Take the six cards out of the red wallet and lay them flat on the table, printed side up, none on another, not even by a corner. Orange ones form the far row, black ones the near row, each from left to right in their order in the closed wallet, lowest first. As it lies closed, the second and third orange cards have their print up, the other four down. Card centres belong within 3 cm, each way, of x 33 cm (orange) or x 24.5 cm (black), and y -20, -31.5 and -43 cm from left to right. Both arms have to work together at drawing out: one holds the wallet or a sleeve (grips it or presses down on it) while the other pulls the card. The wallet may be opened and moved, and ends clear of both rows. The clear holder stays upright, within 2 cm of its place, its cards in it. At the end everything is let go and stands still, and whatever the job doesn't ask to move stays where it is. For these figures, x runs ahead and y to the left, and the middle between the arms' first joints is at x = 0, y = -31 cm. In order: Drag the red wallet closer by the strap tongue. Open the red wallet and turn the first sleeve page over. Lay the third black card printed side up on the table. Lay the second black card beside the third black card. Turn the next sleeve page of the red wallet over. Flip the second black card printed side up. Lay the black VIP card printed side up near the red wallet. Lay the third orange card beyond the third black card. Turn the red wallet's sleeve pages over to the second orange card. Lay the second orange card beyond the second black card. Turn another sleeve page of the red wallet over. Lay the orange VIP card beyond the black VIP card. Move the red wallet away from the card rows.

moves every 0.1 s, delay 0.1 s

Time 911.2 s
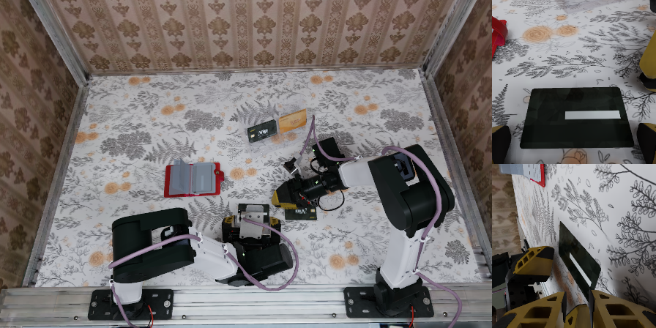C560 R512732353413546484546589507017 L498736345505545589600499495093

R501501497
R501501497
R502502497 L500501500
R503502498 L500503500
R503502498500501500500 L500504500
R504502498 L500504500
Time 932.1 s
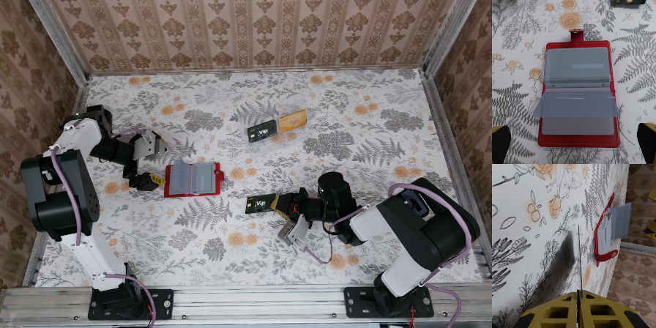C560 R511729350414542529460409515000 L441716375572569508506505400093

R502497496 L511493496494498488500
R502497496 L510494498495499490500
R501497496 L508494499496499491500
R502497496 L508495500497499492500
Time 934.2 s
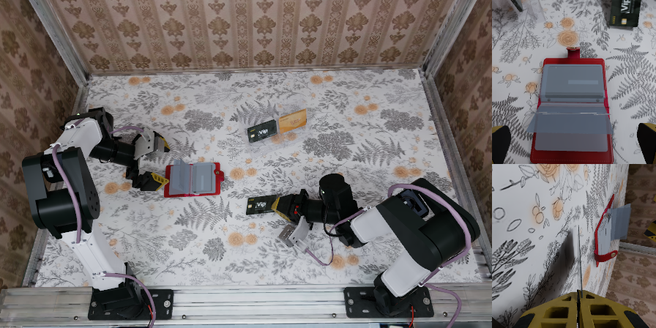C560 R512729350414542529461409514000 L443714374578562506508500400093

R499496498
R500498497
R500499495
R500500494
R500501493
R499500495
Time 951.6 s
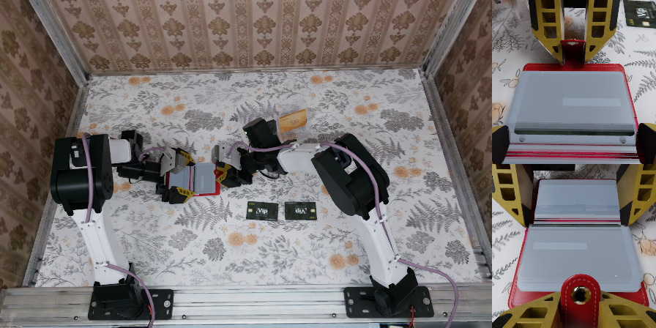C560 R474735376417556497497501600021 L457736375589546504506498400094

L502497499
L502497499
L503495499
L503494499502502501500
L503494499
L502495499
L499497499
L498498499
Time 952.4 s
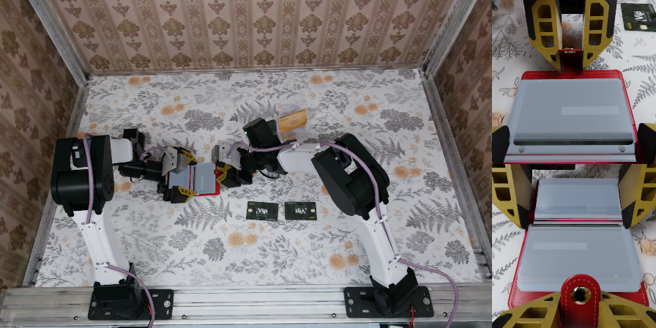C560 R474735376417556497497501600021 L459735375589546504504499400094

L498499499
L498499499
L497499499
L497499499
L498499499
L498499499
L497499499
L497498499
L497499499
L497500499
L497500500
L497500500
L497500500
L497500500
L497500500
L497500500
L497500500
L497500500
L497500500
L497500500
L497500500
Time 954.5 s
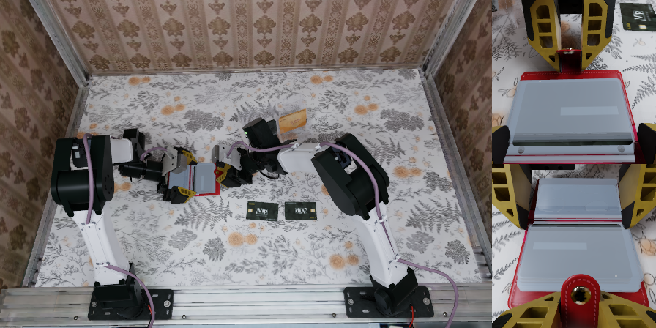C560 R474735376417556497497501600021 L459735375589546503504500400094

L497500500
L497500501
L497500501
L497500501
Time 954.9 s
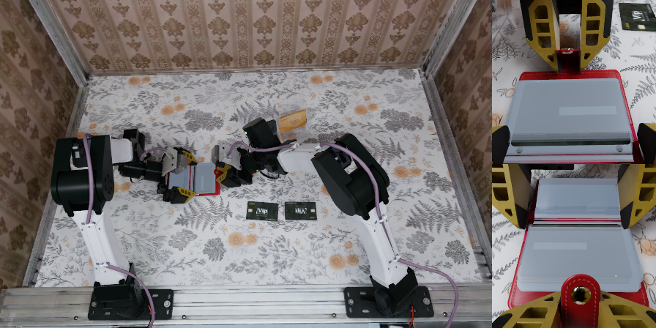C560 R474735376417556497497501600021 L459735375589546503504500400094

L497500501
L497500502
L498500502
L499501503
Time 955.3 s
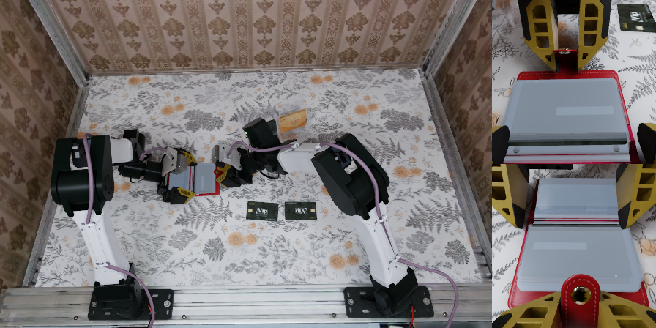C560 R474735376417556497497501600021 L459735374589546502504499400094

L499500503
L498497503
L498494502500499500500
L495495502
L492495503
L492495503
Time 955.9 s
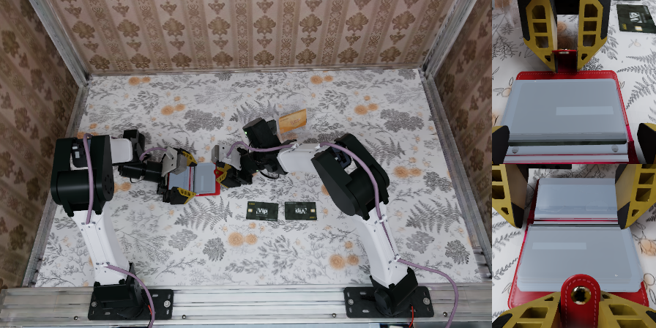C560 R473735376417556497497501600021 L458734374589546502504498400094

L492497503
L493500503
L495502504
L496503506
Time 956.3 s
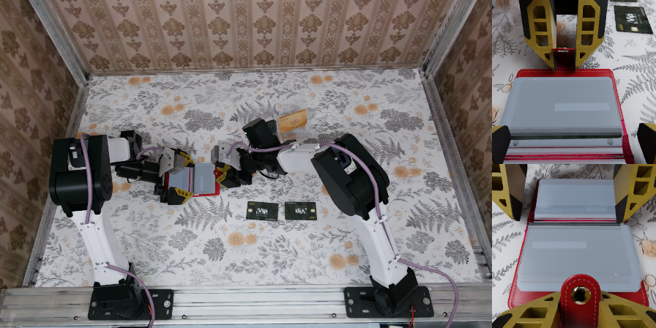C560 R473735376417556497496501600021 L457734373589546502504496400094

L499504506
L500504506
L500504506
L500504506
L499504507
L499504507
L499504507
L499504507
L499504507
L499504507
L499504506
L499504505
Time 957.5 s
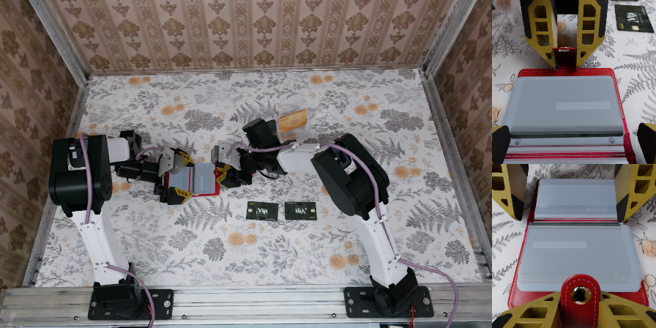C560 R473735376417556497496501600020 L457734374589546502504498400094

L499504503
L499503502
L499503502
L500503502
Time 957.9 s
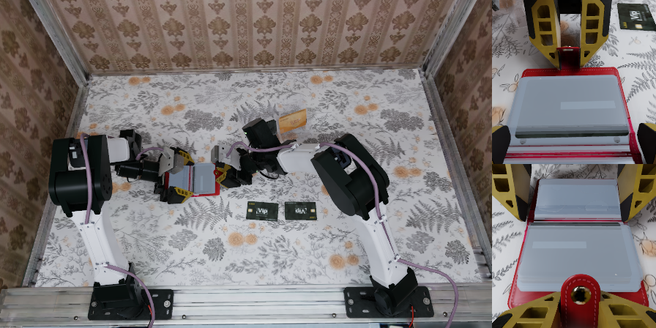C560 R473735376417556497497501600020 L457734375589546503504499400094

L500503501
L500503502
L499503502
L499503501
L499503501
L500503501
L500503501
L500504502
L500505502499498500500
L500504501
L500503500
L503503498
L505503497
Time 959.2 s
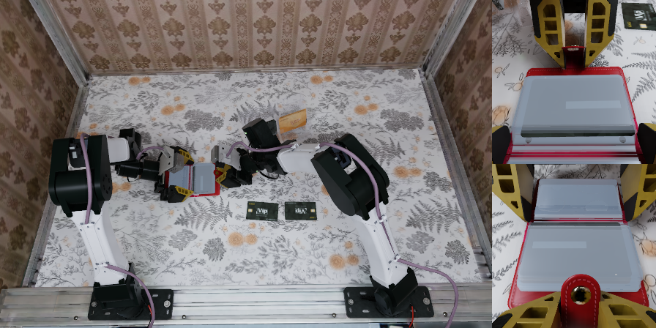C560 R473735376417556497497501600020 L457734376589546505505500400094

L504503497
L504501497
L503501497
L503501497
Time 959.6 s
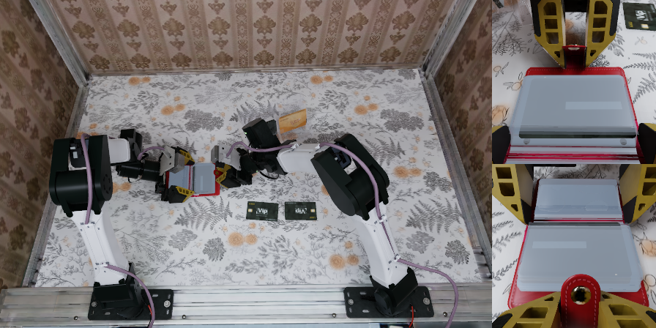C560 R473735376417556497497501600020 L457735376589546505506499400094

L503501497
L503500497
L503500497
L503500497
L503500497
L503501497
L502500497
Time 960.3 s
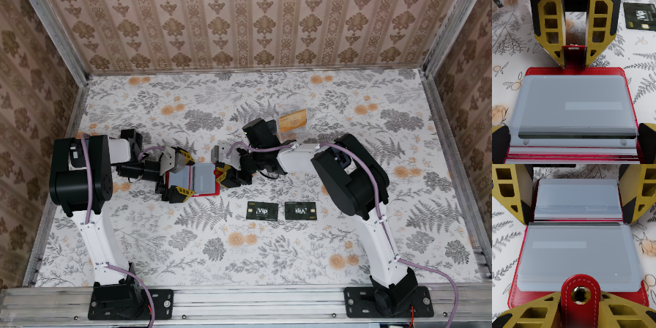C560 R473735376417556497497501600020 L457735375589546505506498400094

L501499498
hold
hold
hold
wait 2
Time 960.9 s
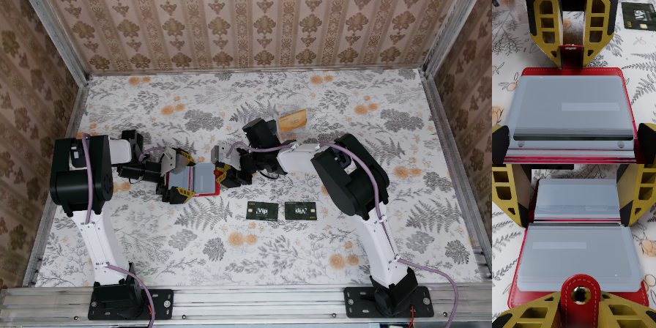C560 R473735376417556497497501600020 L458735375589546504506498400094

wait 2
L500498500
L501497500
L501497501
L501497501
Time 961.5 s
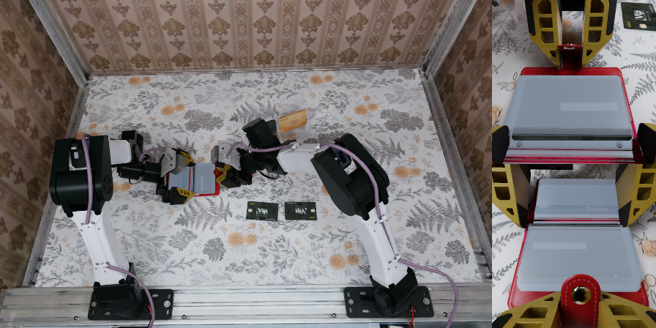C560 R473735376417556497497501600020 L458735375589546504506498400094

L500498501
L500498501
L500498501
L500498501
L500498501
L500498501
L500498501
L500498501
L500498501
hold
hold
hold
L500500501
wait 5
L500501501
L500502502
L500502502
L500502502
L500501501
L500500501
hold
hold
hold
hold
L500502501
L500504502
L500504502
L500504502
L500502501
L500500501
hold
hold
hold
hold
L500500501501500500494
L500501500501500500494
L500501500501500500489
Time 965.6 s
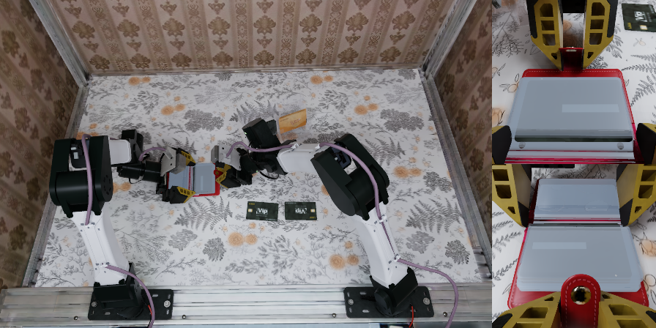C560 R473735376417556497497501600020 L458735375589546505506498400091

L500501500501500500489
L500501500500500500491
L500501500500500500493
L500501500500500500494
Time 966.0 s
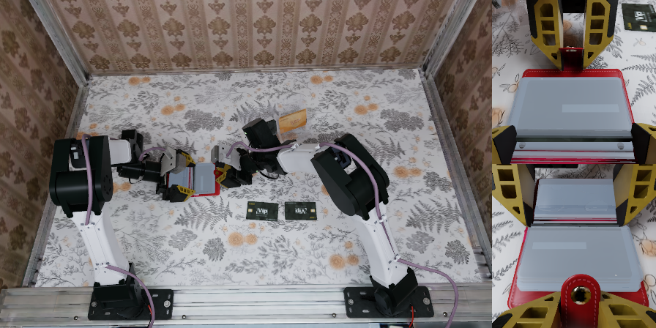C560 R473735376417556497497501600020 L458735375589546505506498400084

L496501500500500500494
L492500500500500500504
L488500499
L486499498
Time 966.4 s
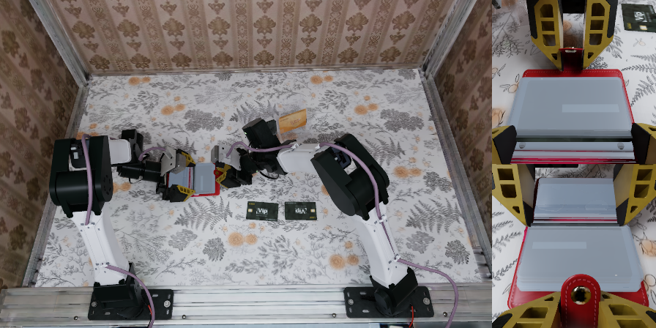C560 R473735376417556497497501600020 L458734375589546504506498400084

L484500498
L483502498
L480503498
L477503497
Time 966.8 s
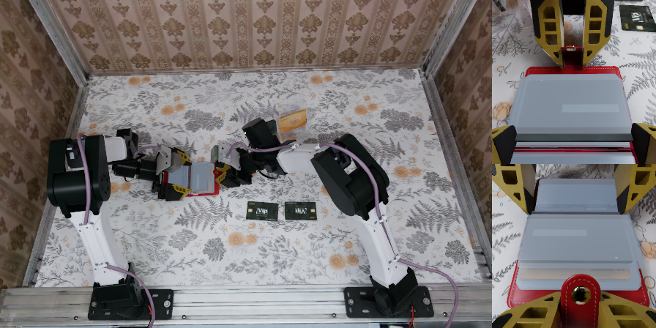C560 R473735376417556497496500600020 L455733375589546504505499400084

R501502499 L474503497
R501502499 L475502495
R501502498 L482503495
R501502498 L482503494
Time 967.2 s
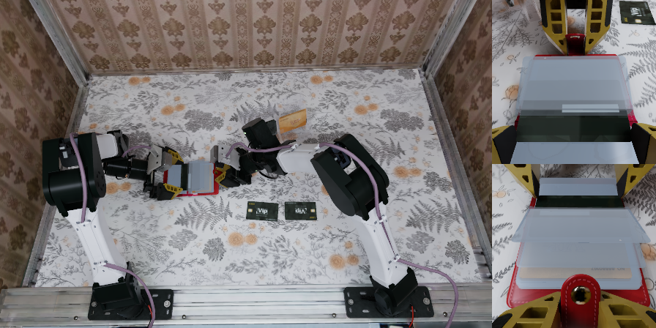C560 R473735376417556497496499600020 L449732376589546505506500400084

R501502498 L483502494
R501502498 L482502494
R501502498 L486503494
R501502497 L488503494
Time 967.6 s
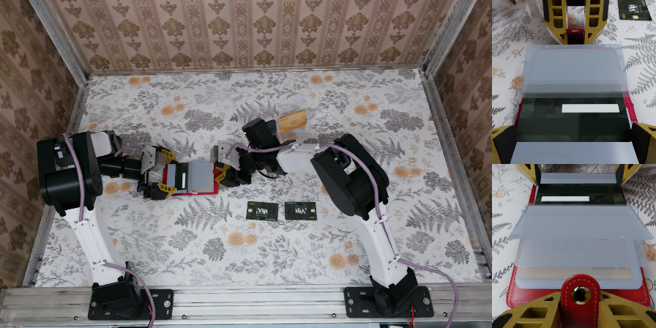C560 R473735376417556498496499600020 L445731376589546506506501400084

R501502497 L488502494
R501502497 L487501494
R501502498 L487501492496500500500
R501502497 L489501492495500500500
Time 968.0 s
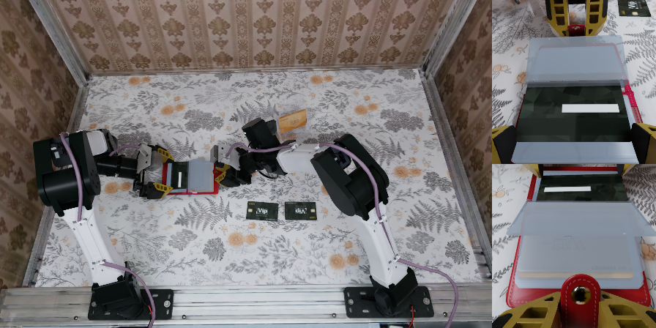C560 R473735376417556498496499600020 L442731376588546506505503400084

R501501497 L492502492495500499500
R501501498 L494503492494500499500
R501501498 L496504491493500499500
L497505490493500499500
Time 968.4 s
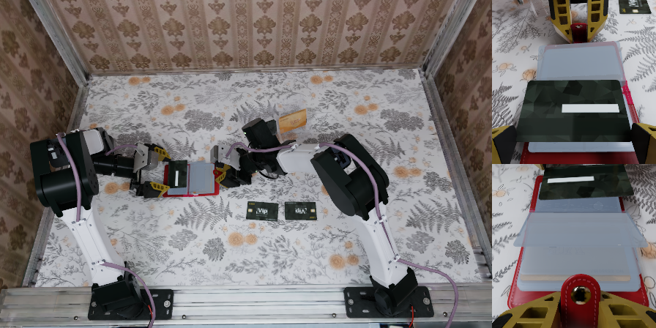C560 R473735376417556497497500600020 L441730377588547507505505400084

L497505490493500499500
L497505490492500499500
L497505490492500499500
L497505490492499499500
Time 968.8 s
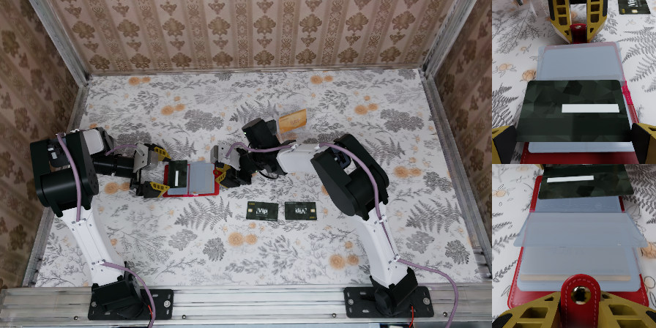C560 R473735376417556497497500600020 L441730376588547507505506400084

L497506490492499499500
L497506490492499499500
L497506490492499499500
L497506490492499499500
L497506490492499499500
L498506491493500499500
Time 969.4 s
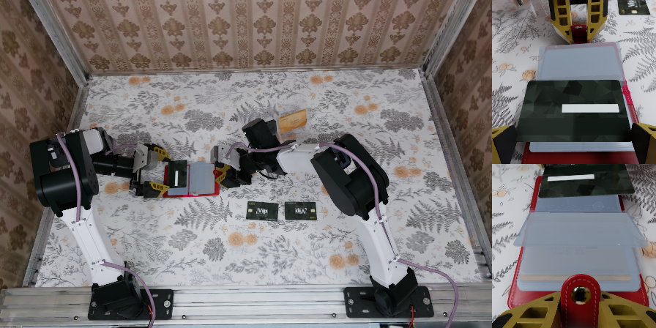C560 R473735376417556497497501600020 L440730376588546507505504400084

L499505492495500499500
L500503494497501500500
L500501496
L500501496
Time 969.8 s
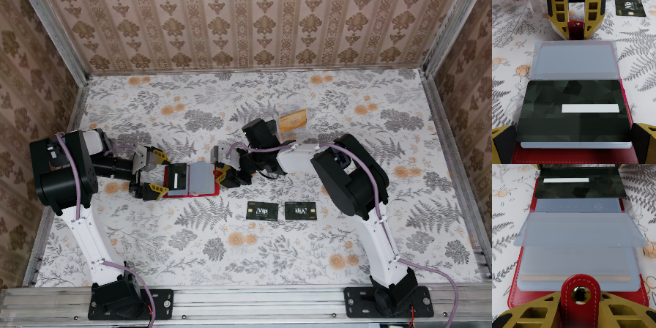C560 R473735376417556497496501600020 L440731375589546505506500400084

L500501497
L500501497
L500501497
L500501497
L500501497
L500501497
L500501498
hold
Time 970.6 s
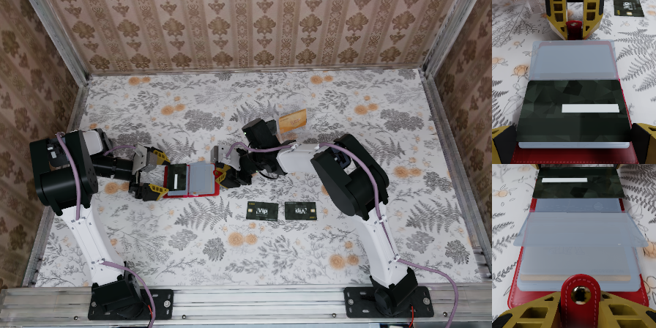C560 R473735376417556496496501600020 L440731374589546505506500400084

hold
hold
hold
R500500501500500500514 L500496498500499499500
R500500501500500500514 L500491497500498498500
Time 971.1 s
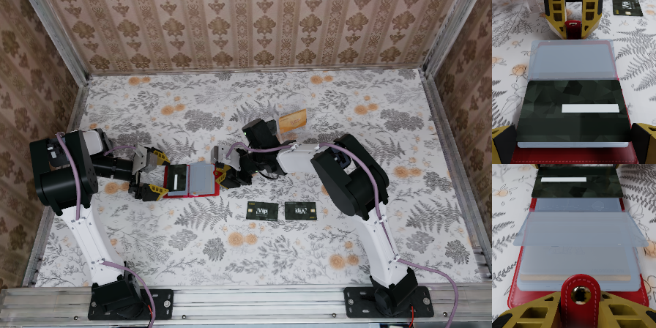C560 R473735375417556496496501600022 L440731374589546504505499400084

R501499501500500500511 L500486496500497497500
R501498502 L501481496500497496500
R509494503 L503476496501497495500
R517490504 L505472497502496495500
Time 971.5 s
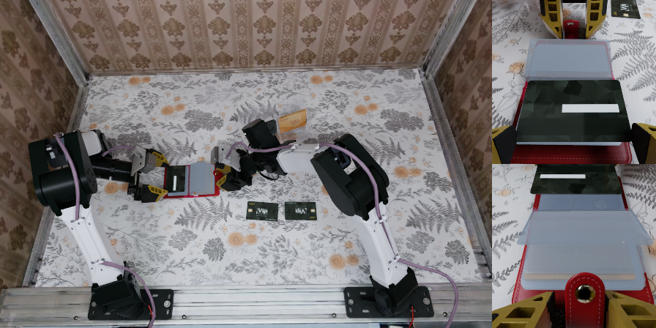C560 R473736375418557495496503600033 L440730373589545504506496400084

R524480504498501502500 L510468496504496494500
R526467505496502504500 L514467495504495493500
R522453501487505507500 L518468495503494492500
R515441497479507511500 L521469496503494492500
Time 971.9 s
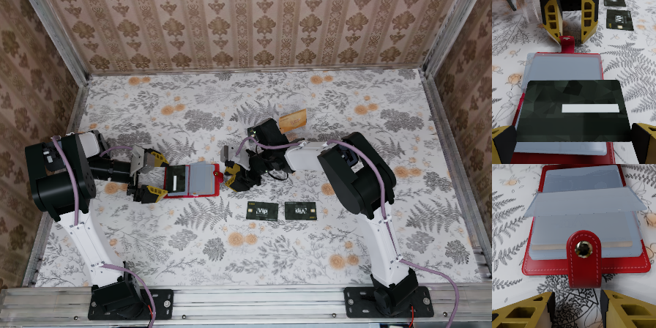C560 R481735374418556492498510599033 L441726370590543506508496400084

R506443494471509511500 L523471499504494492500
R501451493466510510500 L524471502506494492500
R497463493463511507500 L523472503507494492500
R495469495462512505500 L522471503507494492500
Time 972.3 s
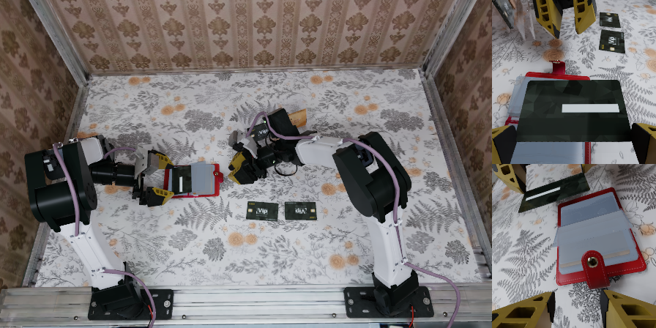C560 R483724373412546486504537593033 L447720366592539508512493401084

R493470498462513504500 L522471504507494492500
R492470500463513504500 L522471504507495491500
R490470501464513504500 L516475506508496492500
R489470502465513505500 L510480508508497494500
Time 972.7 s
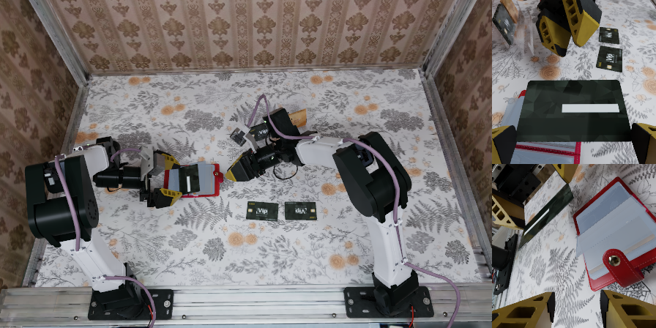C560 R482720370410539479515572568033 L452716364592536512515493401084

R488469502466513505500 L506484509507498495500
R488469503466514506500 L505485508507499495500
R486467504467514506500 L505485506507499495500
R484466503468513507500 L505485506508500495500
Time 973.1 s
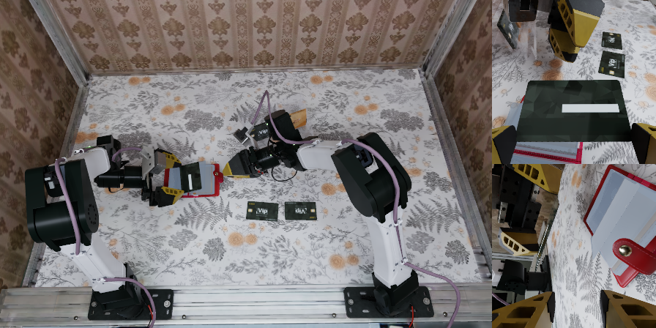C560 R481719369407531479523592531033 L453715365593535514517492402084

R480466504477510507500 L505485506508500496500
R479468504485508507500 L505485505508500496500
R476474504494505506500 L505485505508500496500
R475481504500504505500 L505485505508500496500
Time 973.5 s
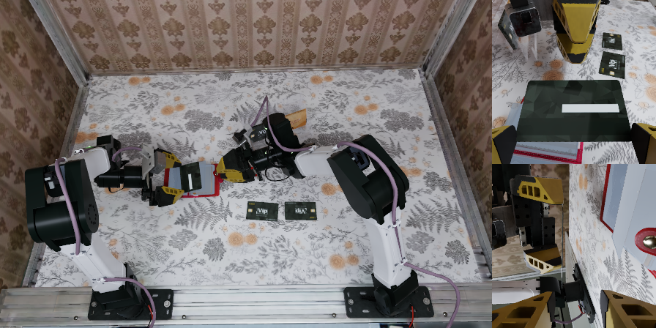C560 R476715367405523479524597500033 L453715365593535514518492402084

R474487506504504505500 L505485505508500496500
R472490509506505504500 L505485505508500496500
R472492513507505504500 L505487505507500496500
R472491514508506504500 L504491504505500497500
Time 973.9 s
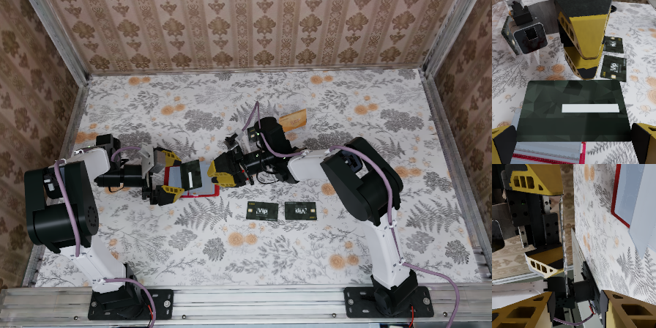C560 R471714364405521477523597495033 L454713366593533515518496402084

R478488516509506505500 L502496502503500498500
R483488516508506505500
R488487517508506505500
R488486517509506505500
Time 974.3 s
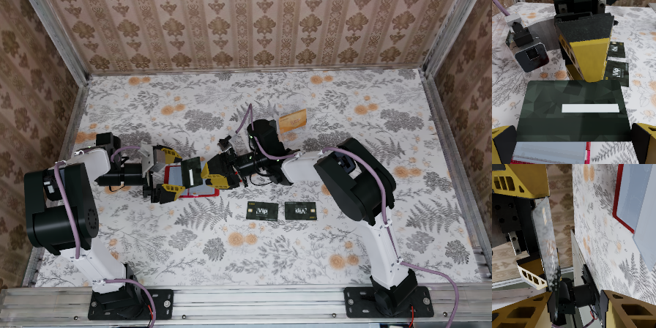C560 R467715363405522477523597495033 L454712366594531516518498402084

R488486516509505505500
R488486516509505505500
R488486516509505505500
R488486516509505505500
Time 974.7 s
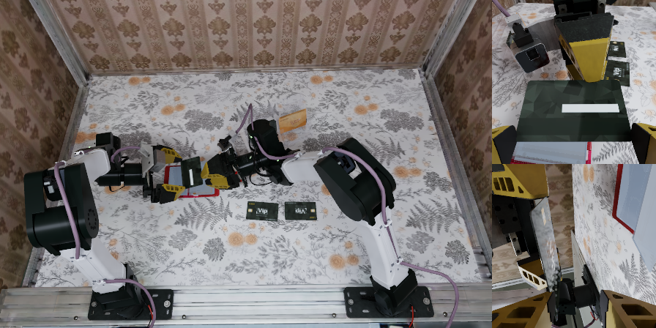C560 R467715364405522477524597494033 L454712366594531516518499402084

R488486516509505505500
R488486516509505505500
R489486514509505505500
R491487512508504504500 L503499498
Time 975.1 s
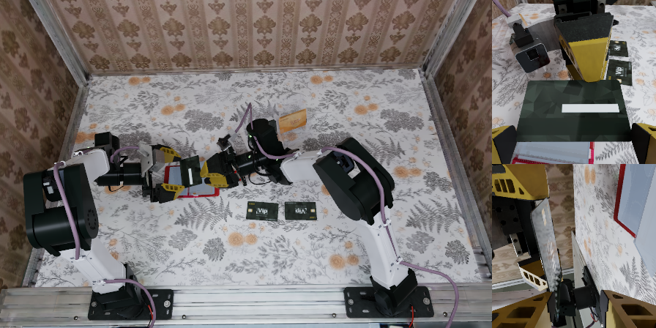C560 R466715365405521478523597495033 L454712367593531518519500402084

R492488510507504504500 L504500497
R493489508506503503500 L504500497
R493489507506503503500 L504500496497501499500
R494489507506502503500 L504500496497501499500
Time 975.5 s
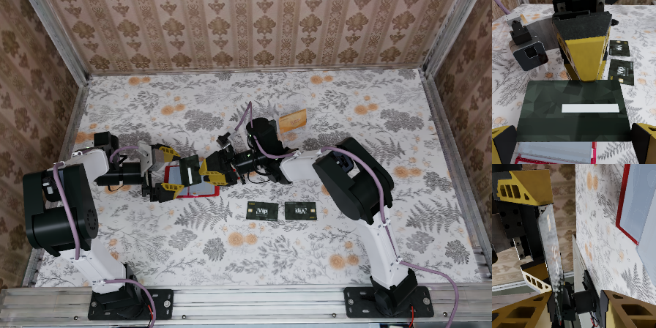C560 R466714366404521479522597496033 L453712367593531518519501402084

R494490506506502503500 L504500496
R494490506506502503500 L504500496
R496492504505502503500 L503501497
R500498502 L499502499
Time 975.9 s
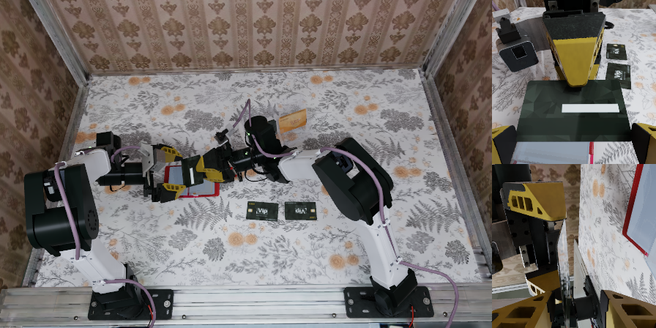C560 R464712367404520482520598500033 L455711367594529517517500402084

L498503499
R502501500 L498503499
R502501499 L497504499
R502502499 L497504499
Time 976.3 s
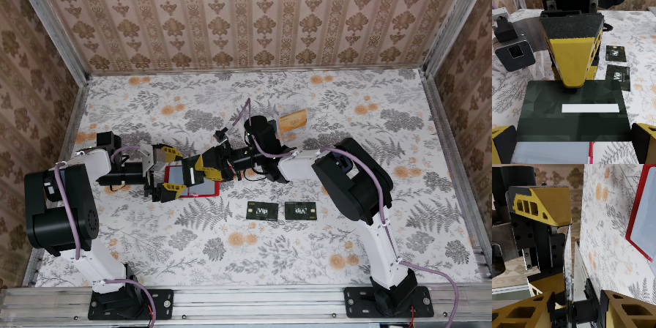C560 R464711368403519483519598502033 L455711367594529517517500402084

R502502499 L497504499498500502500
R503502499 L498504499498500502500
R503503499 L497504499498500502500
R503503499 L497504499498500502500
R503503499 L497504499498500502500
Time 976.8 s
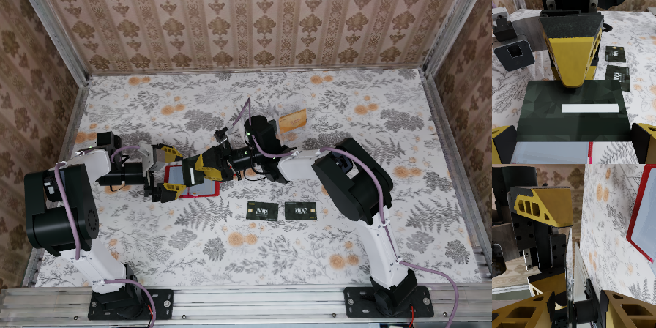C560 R464711368403519483519598502033 L455710367594528516517499402084

R503503499 L497504500
R503503499 L497504500
R503503499 L497504500
R503501498499499499495 L497504500
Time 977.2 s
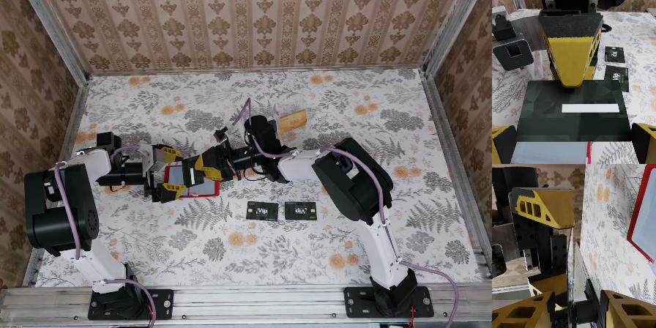C560 R464711368403519483519598502033 L455710366595528516517499402084

R503500498499499499495 L497504500
R503499498499499499490 L497504500
R503498498499499499490 L497504501
R503498497499499499490 L497504502
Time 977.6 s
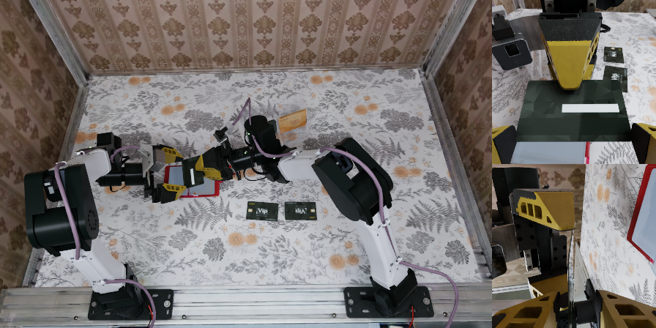C560 R464711368403519483519598502024 L455710366595528516517498401084

R503498497499499499490 L497504502
R502498497499499499491 L497504503
R502498497499499499493 L497504503
R503498497499499499494 L497503503
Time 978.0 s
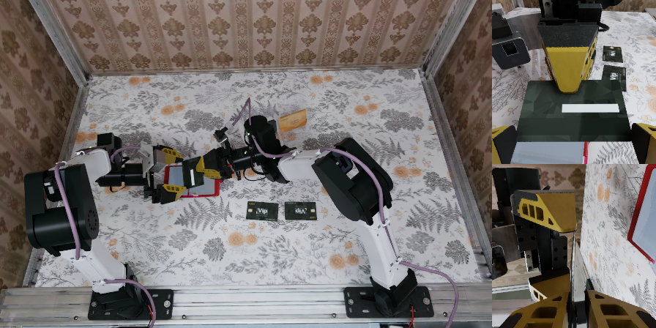C560 R463711368403519483519598502010 L455711366594529515517498401084

R503499497499499499495 L497503503
R503500497498499498495 L498502504
R503500497498499498500 L498501504
R503500497 L498501504
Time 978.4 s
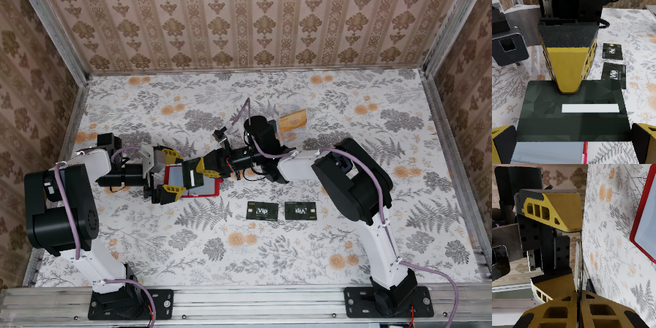C560 R463710368403518483518598503000 L455711365594530515517498401084

R503500497 L498501504
R504500497 L498501504
R504500497498499498505 L498501504
R503500497 L498501504
R503500497 L498501504
R504500497 L498501504
R503500497 L498501504
R503500497 L499501504
R503500497 L499501503500499501514
R503500497 L499501503500499501511
R503500497 L499501503500499501508
R503498498 L499501503
